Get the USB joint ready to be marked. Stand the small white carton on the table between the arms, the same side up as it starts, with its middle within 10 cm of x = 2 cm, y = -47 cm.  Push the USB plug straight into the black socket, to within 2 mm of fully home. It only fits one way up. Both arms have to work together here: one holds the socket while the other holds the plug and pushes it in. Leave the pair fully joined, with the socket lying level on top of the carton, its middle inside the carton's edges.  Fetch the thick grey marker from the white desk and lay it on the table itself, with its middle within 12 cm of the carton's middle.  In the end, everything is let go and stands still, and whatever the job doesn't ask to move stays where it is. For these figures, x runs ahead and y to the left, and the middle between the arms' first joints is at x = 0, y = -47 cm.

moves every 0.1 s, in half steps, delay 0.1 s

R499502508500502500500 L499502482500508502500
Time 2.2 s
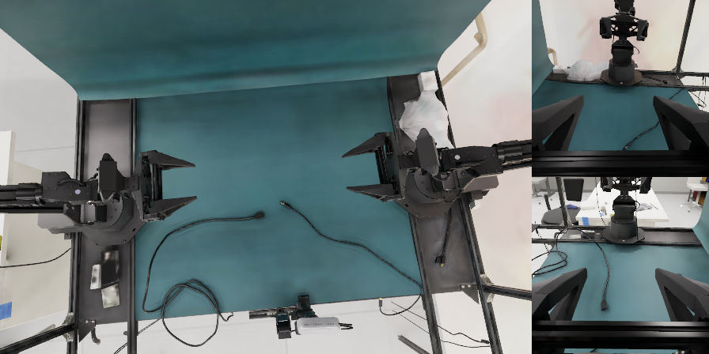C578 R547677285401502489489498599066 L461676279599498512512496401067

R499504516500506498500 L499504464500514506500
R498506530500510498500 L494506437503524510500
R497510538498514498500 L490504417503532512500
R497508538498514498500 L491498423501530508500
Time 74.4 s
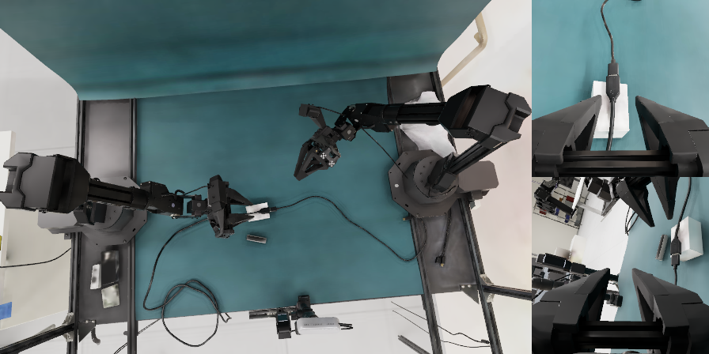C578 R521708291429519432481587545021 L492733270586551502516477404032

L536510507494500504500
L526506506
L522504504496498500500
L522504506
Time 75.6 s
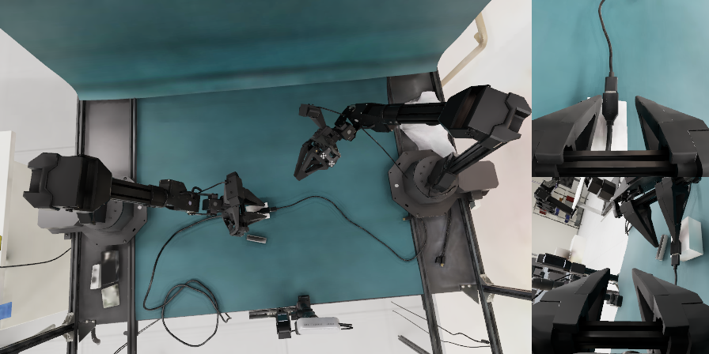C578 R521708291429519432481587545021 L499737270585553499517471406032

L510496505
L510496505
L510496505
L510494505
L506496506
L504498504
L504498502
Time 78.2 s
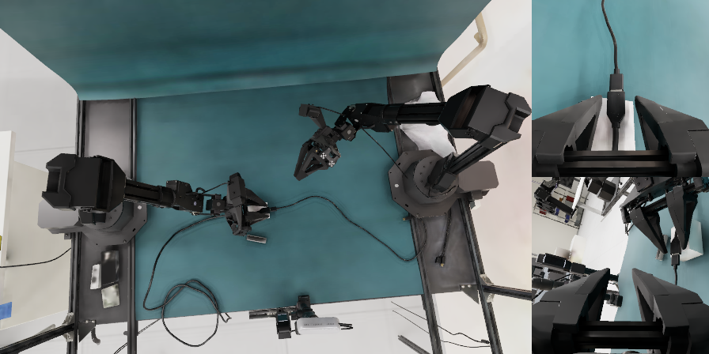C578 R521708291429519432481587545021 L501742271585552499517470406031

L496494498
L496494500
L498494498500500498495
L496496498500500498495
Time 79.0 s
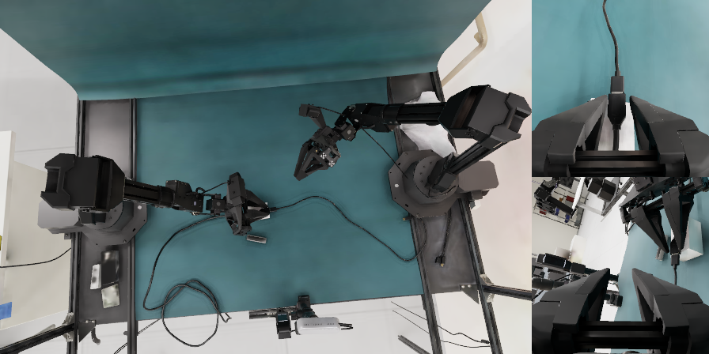C578 R521708291429519432481587545021 L501741271586552499517470406019

L496504500500500500481
L494504502500500502483
L494502502500500502485
L494502500500500500485
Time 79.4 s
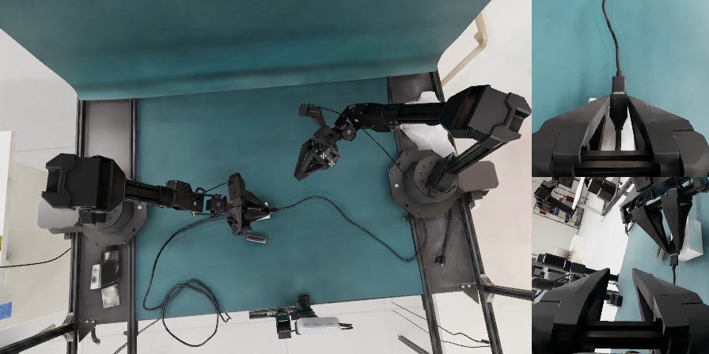C578 R521708291429519432481587545021 L501741271586552499517470406016

L496502500500498500485
L496502500
L494504498
L494504496
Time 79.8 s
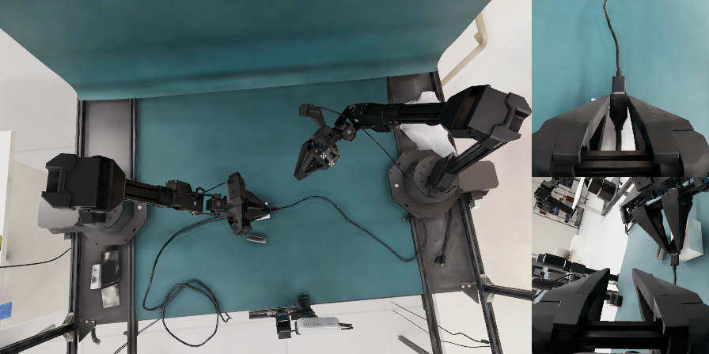C578 R521708291429519432481587545021 L501741271586551500518470406016

L494504496
L494504496
L494504496
L494504496
L494504496
L494504496
L494504498
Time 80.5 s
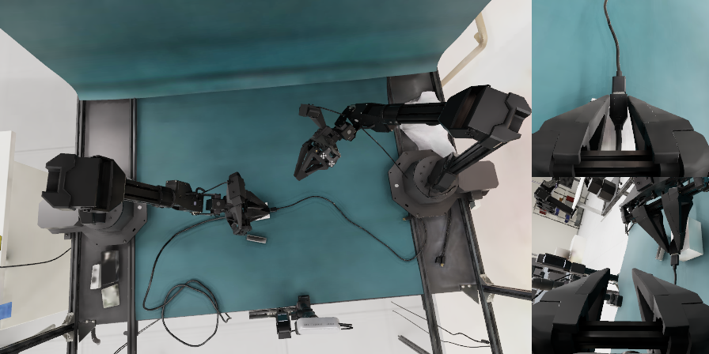C578 R521708291429519432481587545021 L501741271586551500518470406016

L496502498
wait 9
L500496500
L498492500
L496488500506508500490
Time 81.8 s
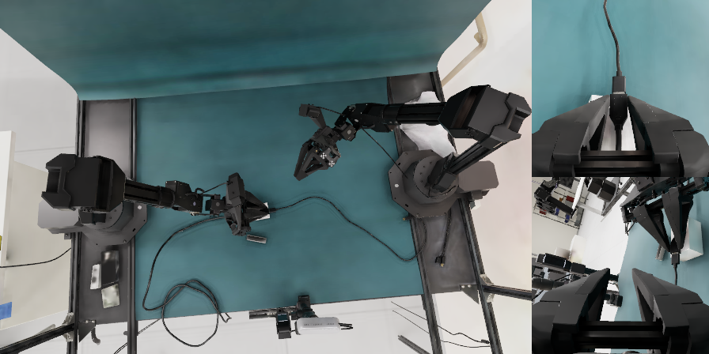C578 R521708291429519432481587545021 L500742271585552500518470406016

L496484500510514499490
L498486504518522495490
L499488510523526494490
L499490512525528494490
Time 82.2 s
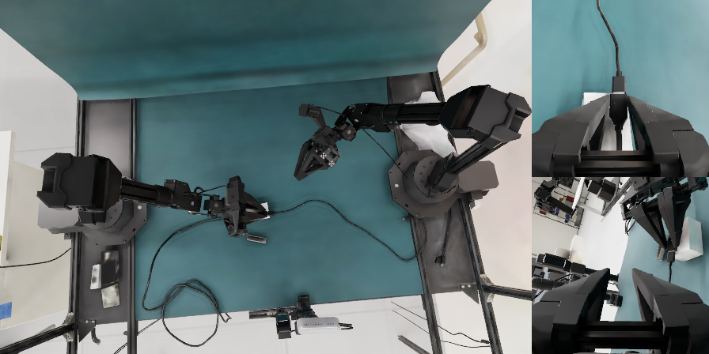C578 R521708291429519432481587545021 L499741269585553493505479402016

L499490512527530494490
L499490510527532494490
L499490510527530494490
L501492512525526494490
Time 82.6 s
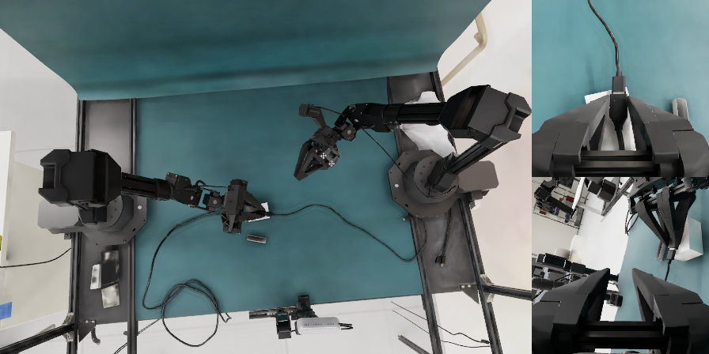C578 R521708291429519432481587545021 L497742269583553484484496401016

L503492512521524493490
L507496513512514495490
L509500513506506496490
L511498513
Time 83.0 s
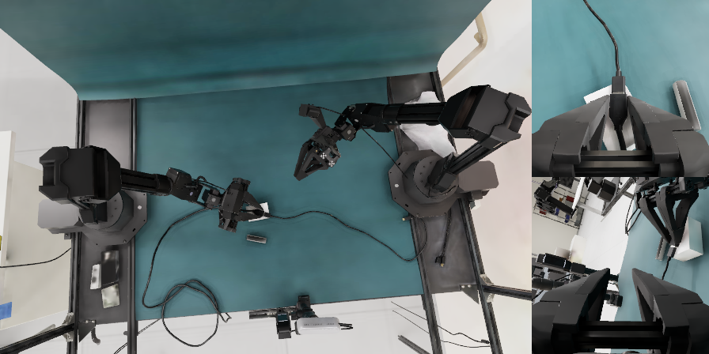C578 R521708291429519432481587545021 L496742269582554480473505404016

L511498513
L511498513500496498509
L511496515
L511496513
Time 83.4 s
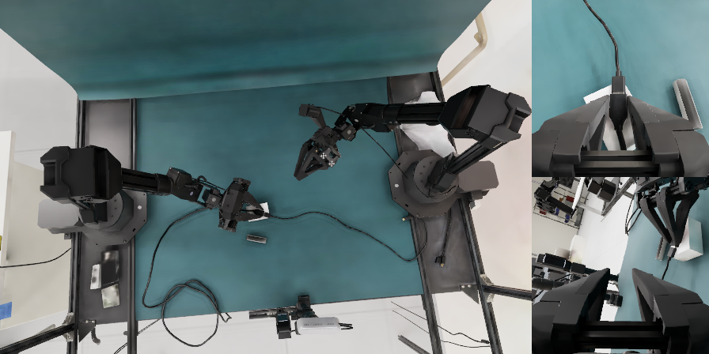C578 R521708291429519432481587545021 L496742269582554479472506404016

L511498513
L511496513
L511496513498496498514
L511496513
L511496513500496498495
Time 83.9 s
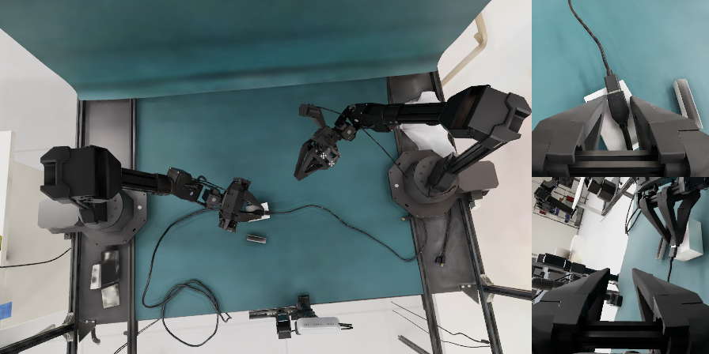C578 R521708291429519432481587545021 L496742269582554479472506404029

L511496513500496498488
L511496513498496498493
L511496511
L511496511
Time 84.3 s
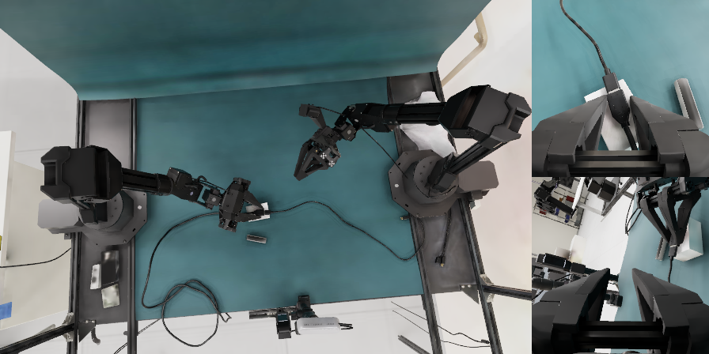C578 R521708291429519432481587545021 L496743270581554480472506404021

L511494511
L511494511498496496514
L511494511
L511492511
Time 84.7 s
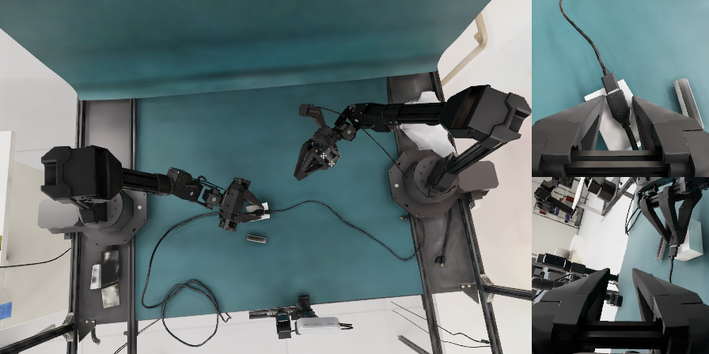C578 R521708291429519432481587545021 L497742270582554480473506404033

L509492511500498498496
L509492511
L509492513
L511490513
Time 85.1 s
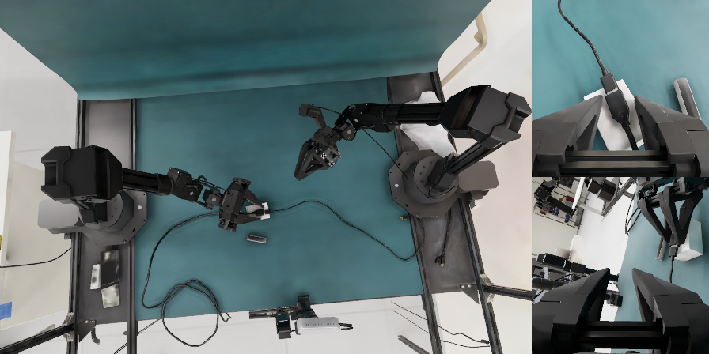C578 R521708291429519432481587545021 L496743269581554479472506404030

L511490513
L511490513498494498500
L511490513498494498500
L511490513
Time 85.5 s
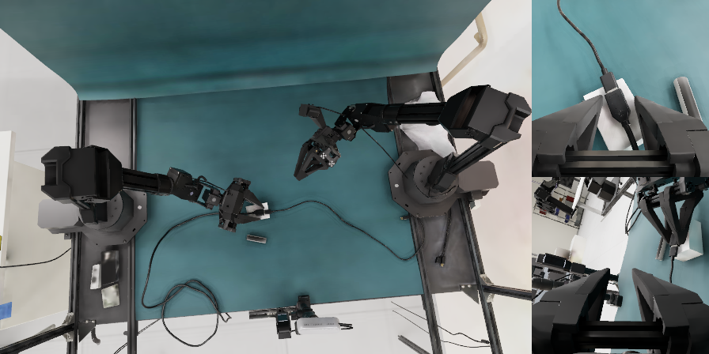C578 R521708291429519432481587545021 L496743270581555480472506404030

L511488511
L511488511
L511488511
L511488511
L511488511
L511488511
L507492509
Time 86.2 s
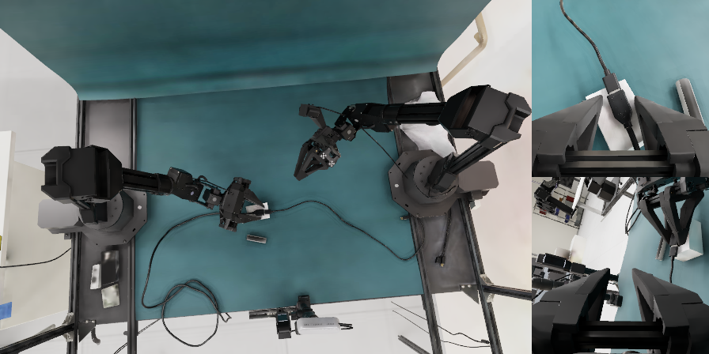C578 R521708291429519432481587545021 L497742270582554480473506404030

L506492504
L504496502
L504496502
L504496502
L504496502
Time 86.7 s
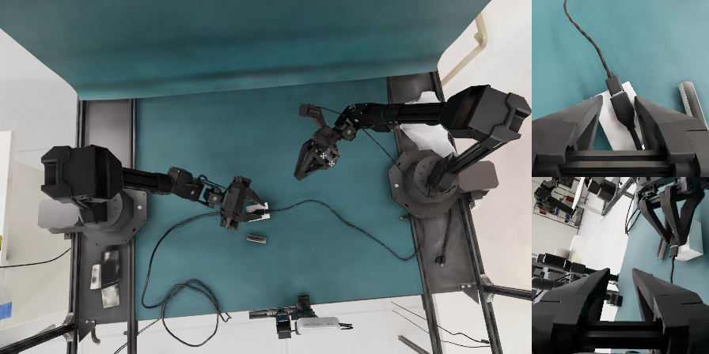C578 R521708291429519432481587545021 L498742271582554481474506404030

L504496502
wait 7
L498498500496496500500
L498498500492492501500
L496500498484484503500
L494502496480478505500
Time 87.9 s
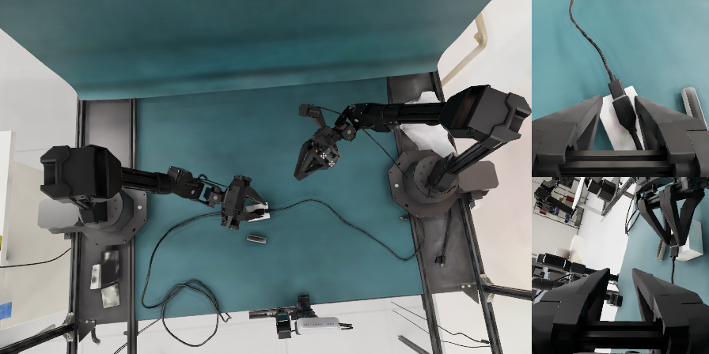C578 R521708291429519432481587545021 L498741272583552483479501402030

L491504491477476506500
L489506487475474506500
L487510487475474508500
L485510489475474508500
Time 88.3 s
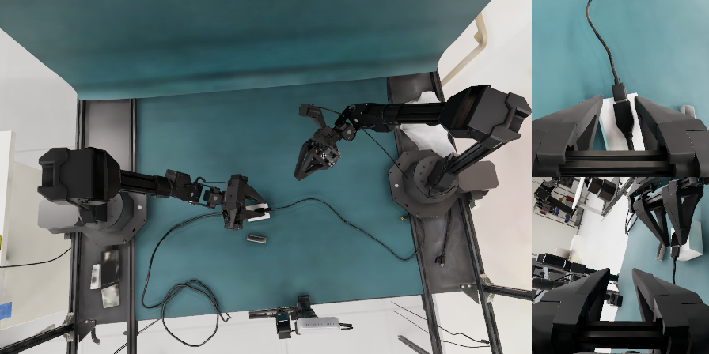C578 R521708291429519432481587545021 L499740272585552490497486401030

L487510491477478508500
L487510489481482507500
L487512489489488507491
L487516489494496506491
